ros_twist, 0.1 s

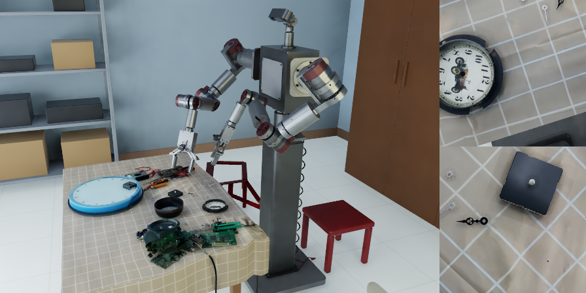R 455 -95 124, 29 26 -92, 69 -72 1, 83. L 334 25 203, 42 -12 -90, -30 -95 -2, 82. Camera 895 1676 916, -32 -88 -34, -94 34 0

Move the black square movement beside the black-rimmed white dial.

right_twist: {linear: {x: 0.002, y: 0.009, z: -0.003}, angular: {x: 0.00, y: 0.00, z: 0.00}}
right_gripper: {position: 0.083}
left_twist: {linear: {x: 0.007, y: -0.012, z: -0.002}, angular: {x: 0.02, y: -0.04, z: -0.03}}
left_gripper: {position: 0.082}
